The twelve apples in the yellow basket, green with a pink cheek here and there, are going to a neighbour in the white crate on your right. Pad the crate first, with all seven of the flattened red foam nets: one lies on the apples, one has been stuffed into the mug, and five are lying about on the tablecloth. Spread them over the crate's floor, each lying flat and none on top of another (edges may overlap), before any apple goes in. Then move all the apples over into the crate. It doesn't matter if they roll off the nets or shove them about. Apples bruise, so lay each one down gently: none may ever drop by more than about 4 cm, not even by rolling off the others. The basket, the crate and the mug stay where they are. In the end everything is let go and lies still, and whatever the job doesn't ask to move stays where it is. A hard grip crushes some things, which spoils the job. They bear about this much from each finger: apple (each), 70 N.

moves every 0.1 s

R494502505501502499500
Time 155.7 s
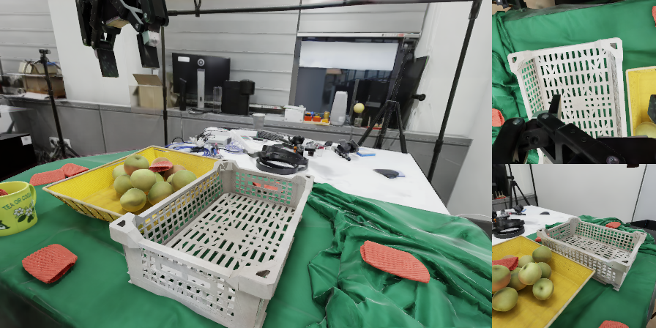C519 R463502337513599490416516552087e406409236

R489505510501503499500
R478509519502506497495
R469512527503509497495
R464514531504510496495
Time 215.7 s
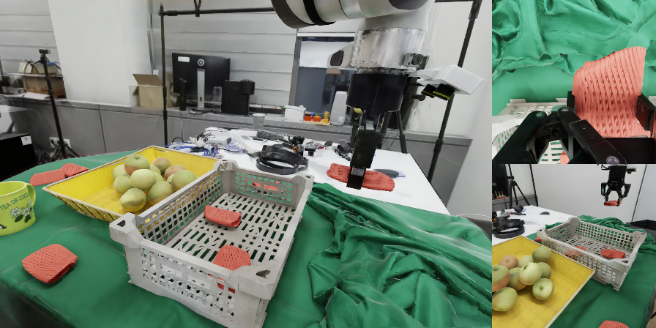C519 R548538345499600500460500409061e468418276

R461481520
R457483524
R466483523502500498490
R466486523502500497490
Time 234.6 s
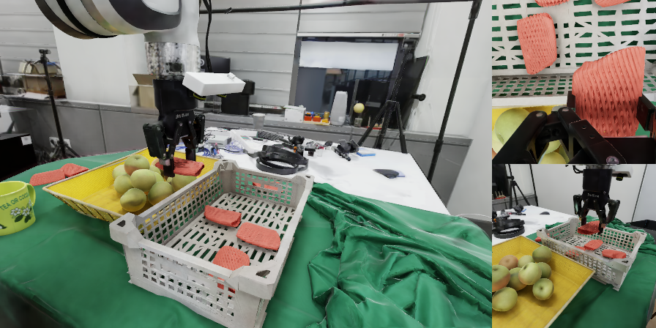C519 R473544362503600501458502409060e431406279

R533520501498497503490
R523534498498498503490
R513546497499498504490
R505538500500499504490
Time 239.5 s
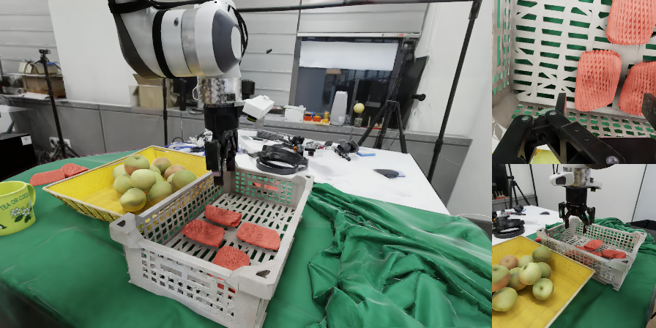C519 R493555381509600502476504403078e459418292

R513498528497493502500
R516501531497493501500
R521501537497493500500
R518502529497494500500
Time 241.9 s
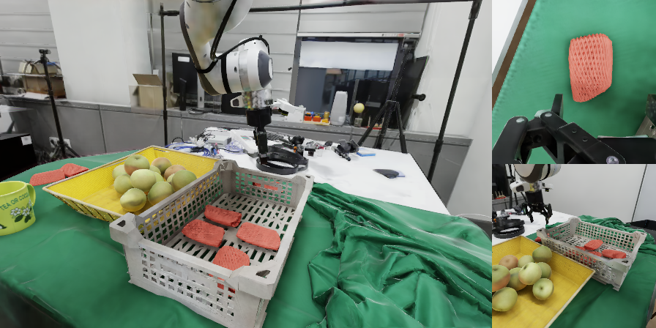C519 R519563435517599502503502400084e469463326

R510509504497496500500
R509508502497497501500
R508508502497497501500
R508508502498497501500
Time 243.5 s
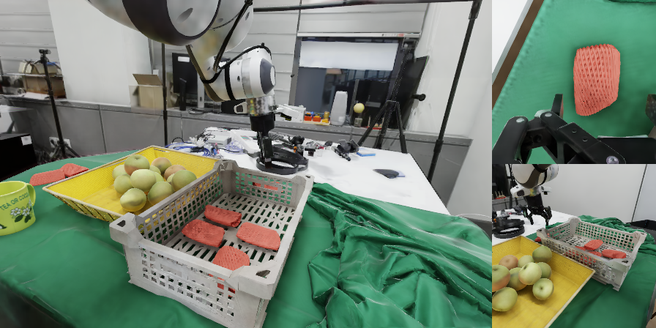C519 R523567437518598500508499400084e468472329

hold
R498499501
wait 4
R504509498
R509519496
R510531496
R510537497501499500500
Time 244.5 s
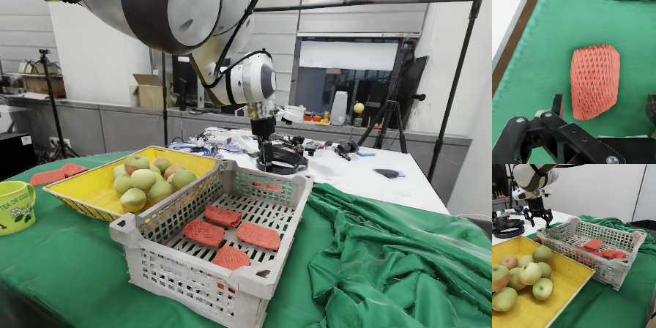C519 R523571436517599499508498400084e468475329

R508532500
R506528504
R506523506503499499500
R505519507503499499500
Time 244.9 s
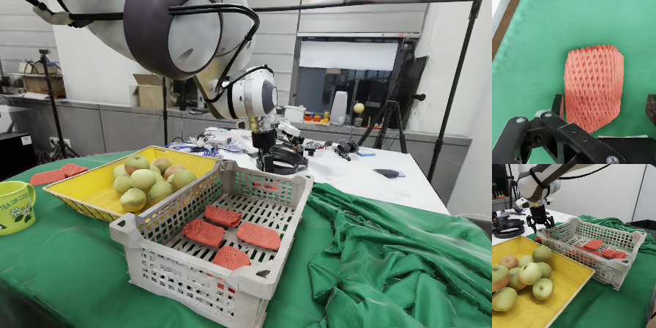C519 R524580434516599499508497400084e469480329

R505514507503499498500
R505512507503500498500
R505511506502500498500
R505510506502500498500
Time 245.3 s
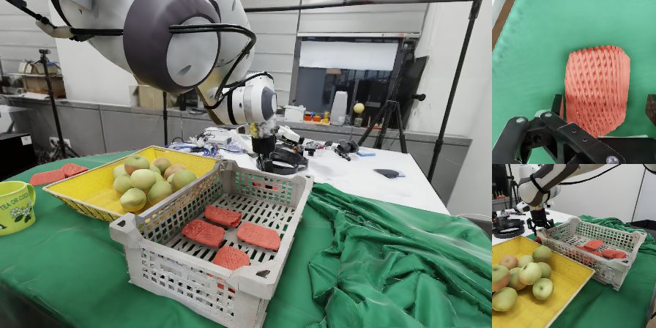C519 R524584435516599499508498400084e468484330

R504511506
R504511505
R504511504
R504508504
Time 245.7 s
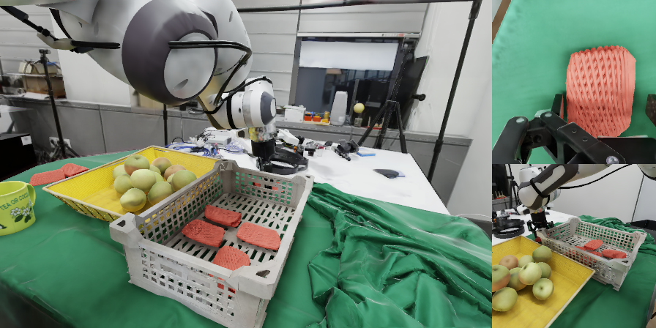C519 R524587435516599499508498400084e467487330

R504505504
R504502504
R504500504
R504500504
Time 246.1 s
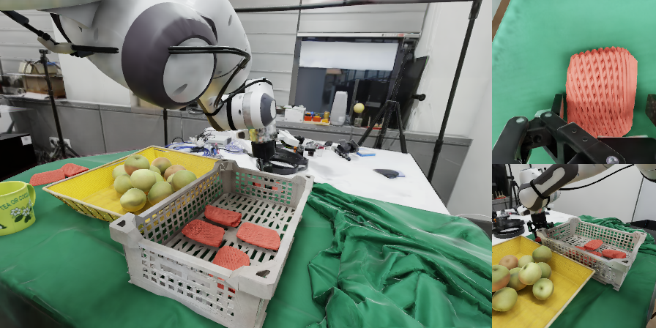C519 R524587435517599499508498400084e467488331

R503501504
R501501503
R500502502
R500501501501500500460
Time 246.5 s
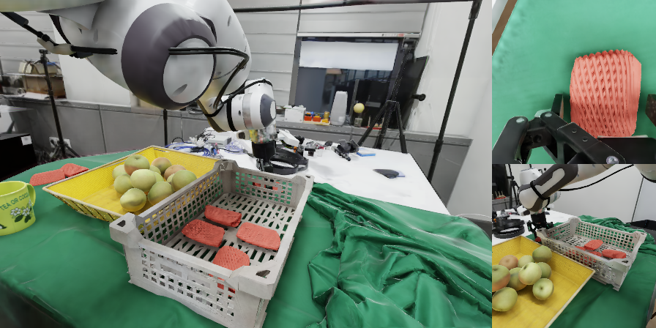C519 R525587436517598501508499400083e467489331

R500500500500500500460
R500500499500500500460
R500500499500500500460
R500500499500500500460
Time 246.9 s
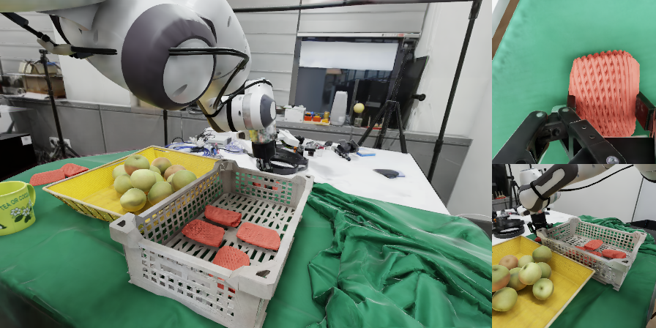C519 R525587436518598501508500400060e467489331

R499500499500500500460
R499500499500500500460
R499500498500500500460
hold
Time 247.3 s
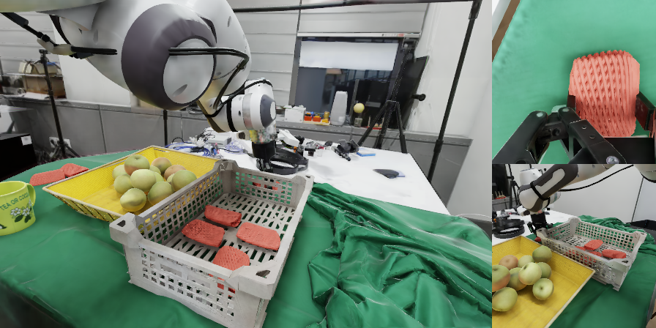C519 R525587437518598501508500400060e467489331

R499500498
R499500498
R499500498
R499500498
R499500498
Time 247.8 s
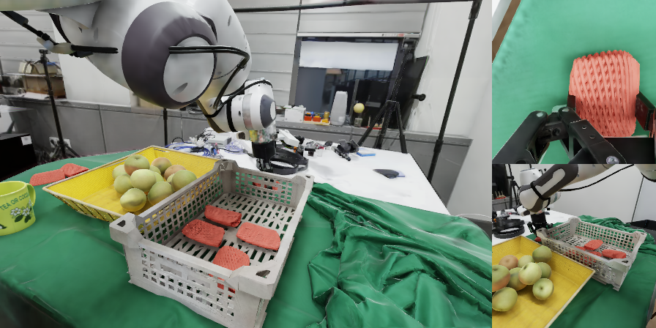C519 R525587437518598502509500400060e467488331

R499500498
R499500498
hold
hold
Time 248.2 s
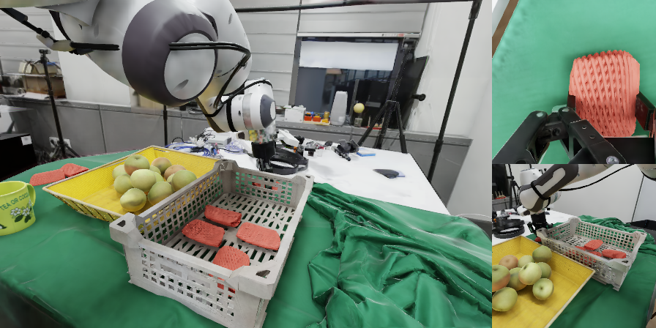C519 R525587436518598501509500400060e467487330

hold
hold
hold
R501487499
R501473499
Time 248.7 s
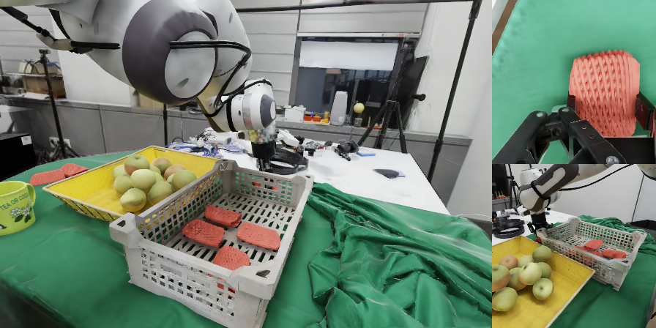C519 R525587436517598501508500400060e468486330

R500450494500503500490
R500430490500506500490
R497418481500508501490
R494414473499509501490
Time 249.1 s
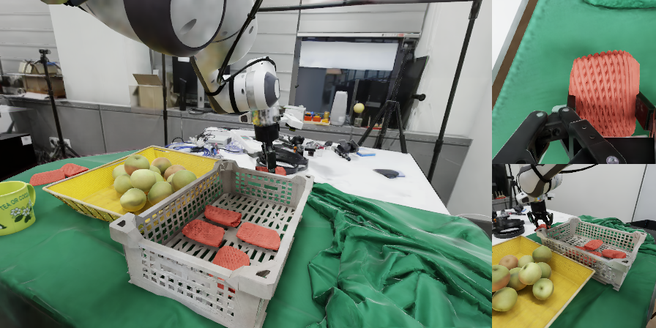C519 R527570435519598502502502400060e470472327

R490419459498510502490
R488425449497511502490
R486444443497511502490
R485460441498510502490
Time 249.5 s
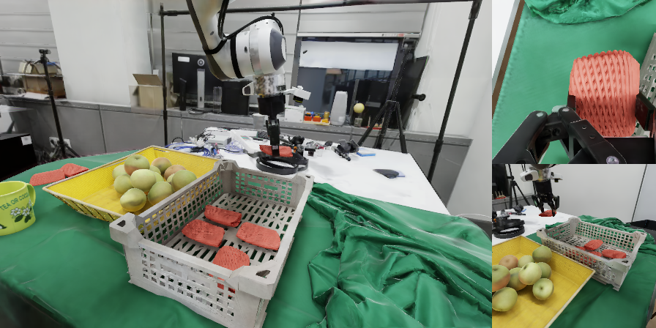C519 R527551423518598498490500400060e470450319

R484472443499509502490
R486482460500506501490
R487490464501506501490
R487496466502506500490
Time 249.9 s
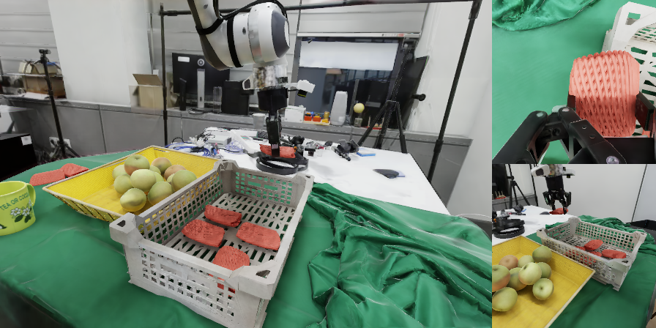C519 R525548407517598494482497402060e469437310

R488500464503507500490
R491498473503505500490
R494504476503505500490
R495510479503505499490
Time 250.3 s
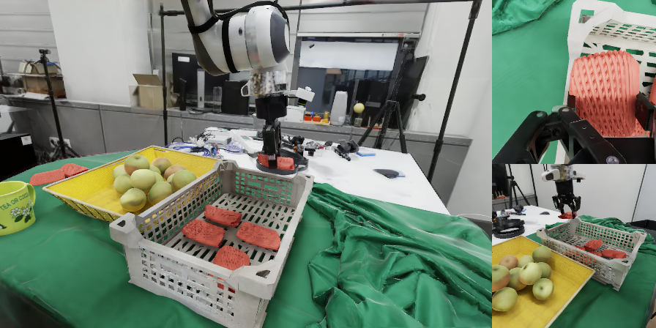C519 R523552395516598492474497403060e468431304

R495517479503506499490
R496513487503504499490
R498517491503504499490
R500521495503504498490
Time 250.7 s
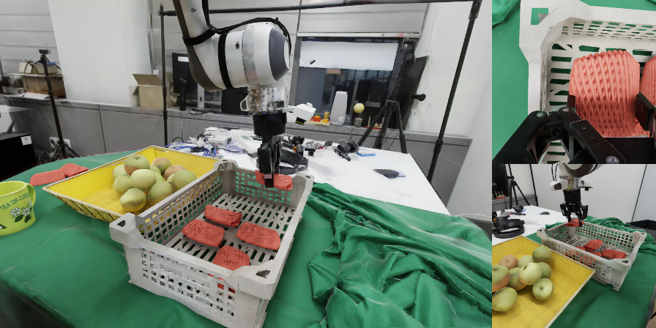C519 R521561386514599491467496406060e468430303

R501526496503504497490
R503521501503502497490
R504523506503501497490
R504523512503500497490
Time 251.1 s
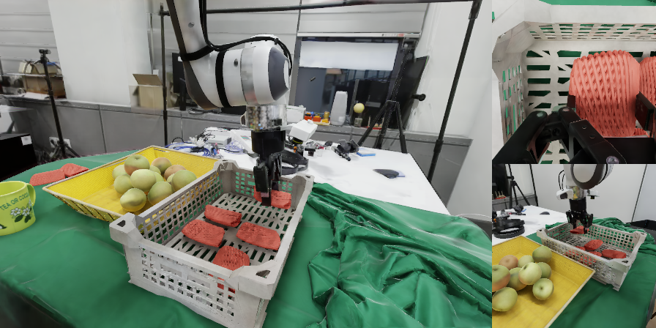C519 R520569379513599491462497408060e470431303

R505523515502500497490
R505521516502499497490
R506516519502498497490
R507512521502497497490
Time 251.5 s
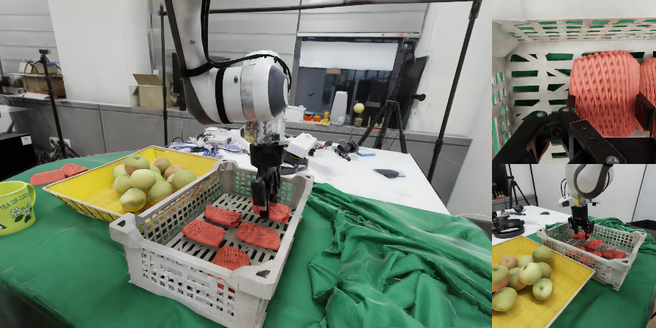C519 R520576377513599490459496409060e471434304

R508510522502497497490
R508508523503497496490
R509508524503497496490
R508508524502497496490
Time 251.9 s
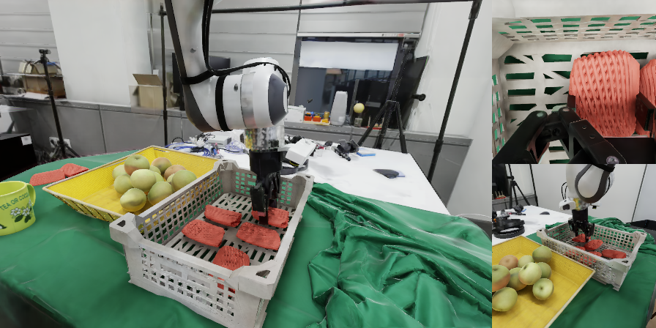C519 R519579377513599491459497409060e472435305

R508509524502496497490
R508507525502496497490
R510504525502496497490
R511502525502496496490
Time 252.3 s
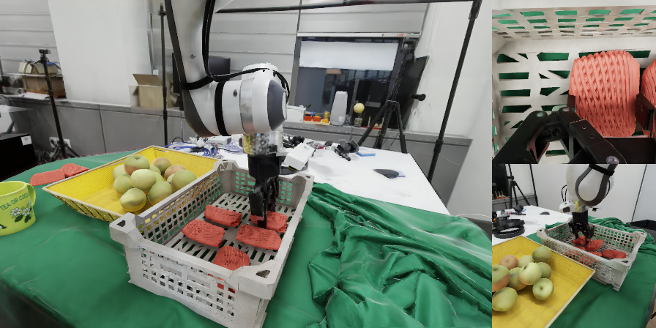C519 R519581376512599490459496409060e472437306

R511500526502496496490
R510499526502497496490
R510499526503497497514
R510499524502497497509
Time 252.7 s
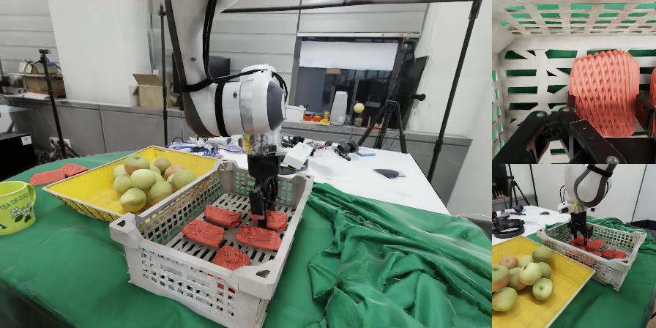C519 R519581379514599491461497408062e472438307

R510498518502498498509
R509498511501499498505
R506498505
R503498500
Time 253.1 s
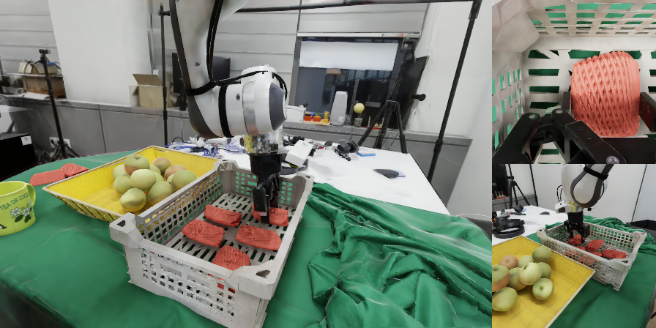C519 R522582383516598493462500408069e473440309

R500498498
R499498498
R498498498
R498498498
R498498498
R498498498
R498498498
R498498498
R498498498
R498498498
R498498498
R498498498
R499498498
R499498498
R499498498
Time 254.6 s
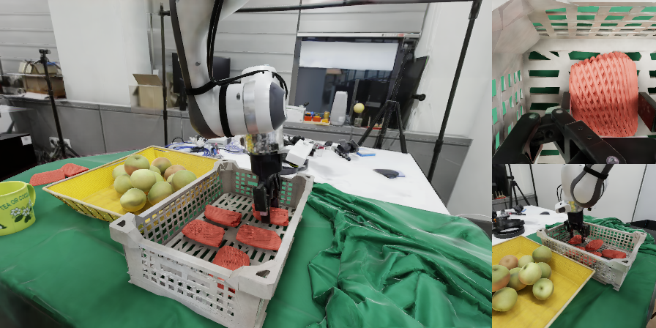C519 R522581383516598493462499408069e473440309

hold
hold
hold
hold
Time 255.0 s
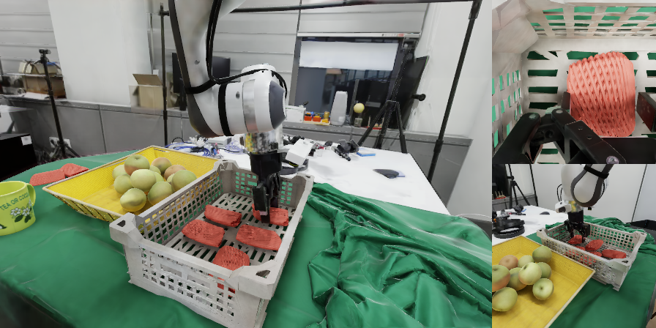C519 R522581383516598492462499408069e472438308

hold
R499488501
R499475501
R480462506501497501500
R460455509502495502500
R449458509502493503500
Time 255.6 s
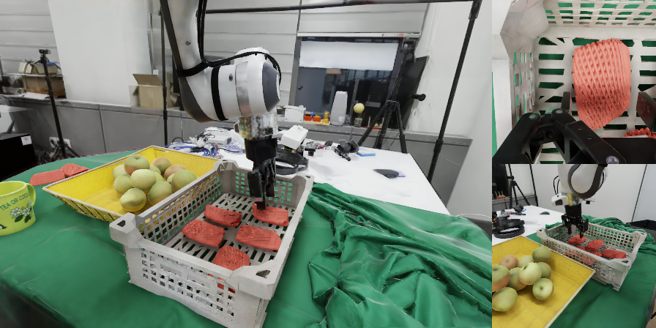C519 R516571386517598494464500407069e469433306

R447465507502493503500
R452471504501493503500
R466481501501495502500
R467484503501495502500
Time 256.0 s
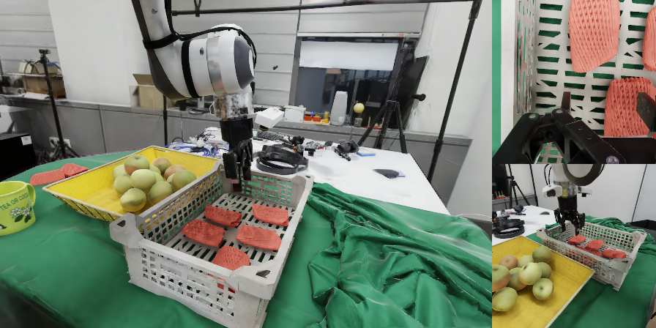C519 R502563388516599496470501405069e462426303

R465485505501494502500
R459483509502493502500
R466486508502495502500
R464486509502495502506
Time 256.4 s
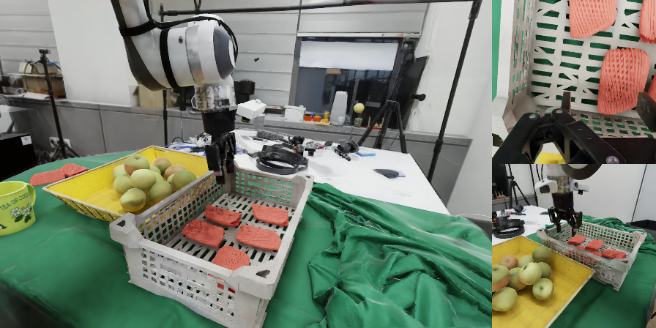C519 R493560390516599497475501403069e458423302

R463487510502495502506
R458488512502494502500
R466490510502495502500
R464491511502496502500
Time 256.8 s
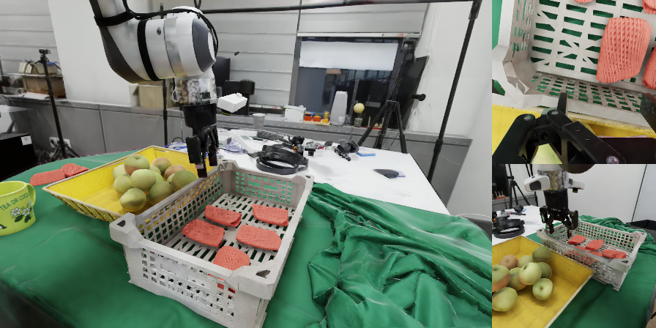C519 R480557392515599499482502402075e453420301

R462492512502496502500
R457493514503495502500
R465494512503496502500
R463495513503496502500
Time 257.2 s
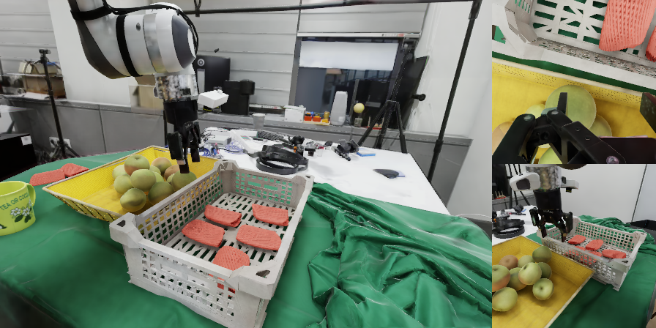C519 R468555395514599500487502401075e450419302

R462496514503496502500
R457497516503496503500
R465497514503497503500
R463497515504497503500
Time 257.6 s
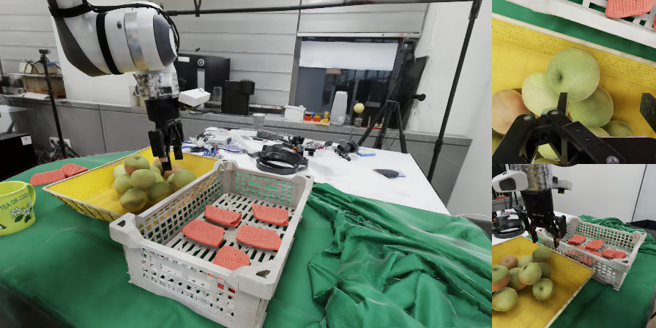C519 R457555397513599501492502400075e447418303

R461497516504496502500
R456497518504495502500
R464497517504496502500
R463497517504496502505
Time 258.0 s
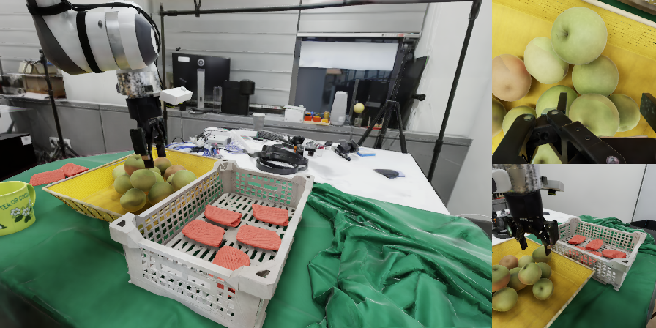C519 R445555399512599502496503400075e444418304

R462498518504496503505
R457498520504495503500
R465499519504496503500
R462499521504496503500
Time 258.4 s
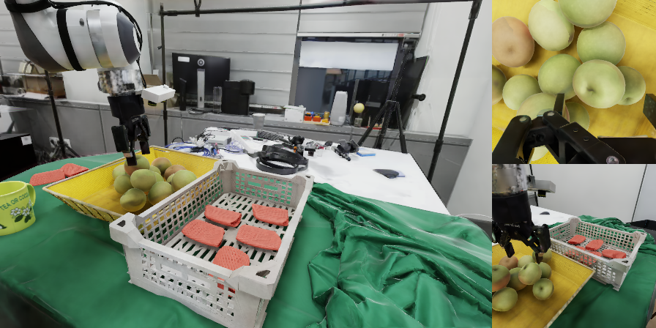C519 R434555401511599504501504400080e441418306

R461500523504496503500
R456500526504495503500
R463501525504496503500
R461503526504495503500
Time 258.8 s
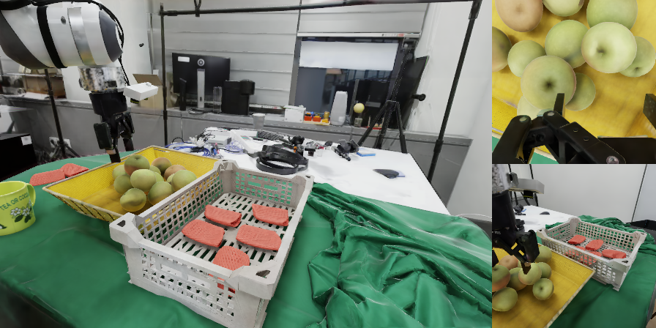C519 R422554403510599506505505400080e438419307

R460504526504495503500
R455504528504495503500
R463504526503496503500
R461504526503495503500
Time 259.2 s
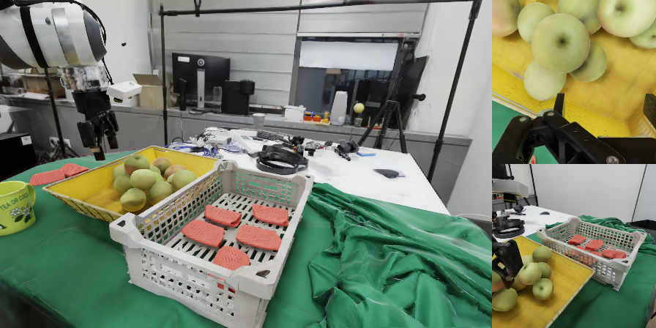C519 R411554406509599508510507401080e435420310

R459504526503495503500
R455504527503495503500
R462504525502496502500
R461505525502496502505
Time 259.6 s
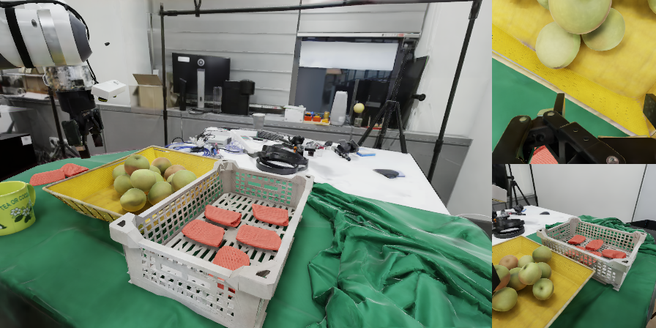C519 R399554409508599510515509402080e432422313

R460506525502495502505
R455506526502495502505
R463506524501496502500
R462508524501496502500
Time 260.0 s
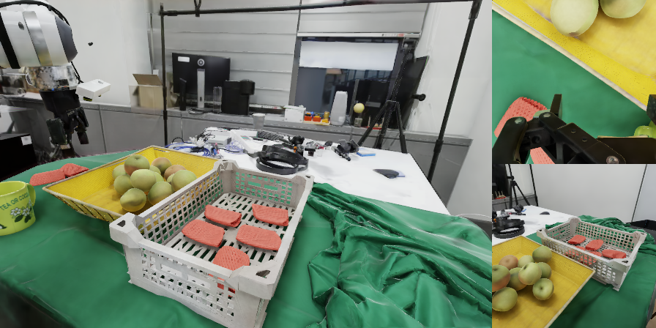C519 R387554412506599512520510403086e429425316

R460509525501496502500
R455510526502495502500
R463510524502496502500
R462512524501496502500
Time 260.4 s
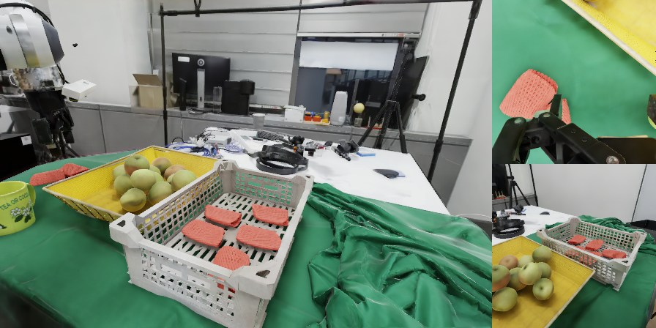C519 R375555414505599513525511404086e425428320

R461513525501496502500
R457514527502495502500
R464513525502496502500
R463516525502496501500
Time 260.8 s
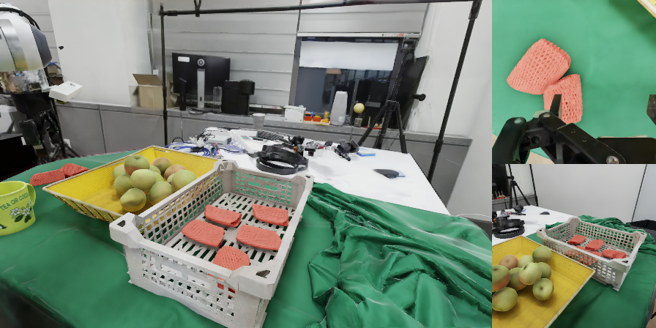C519 R364557417502599514530513405086e422433324

R466517525502496501500
R467517525502497501500
R469517524501497501500
R476515522
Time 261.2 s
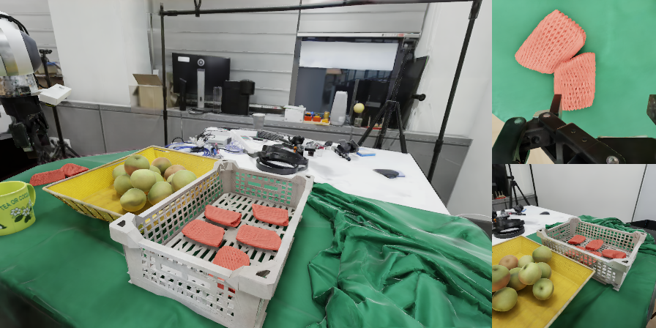C519 R354559419501599515534513407086e418438328

R481514521501498501500
R485513520
R488512519
R490511518502498500500
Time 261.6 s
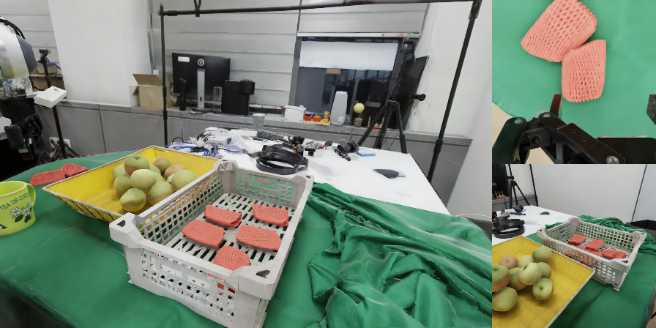C519 R349561421500599515535514407086e415441330

R490511517
R490511516
R490511516
R492511516501499500500
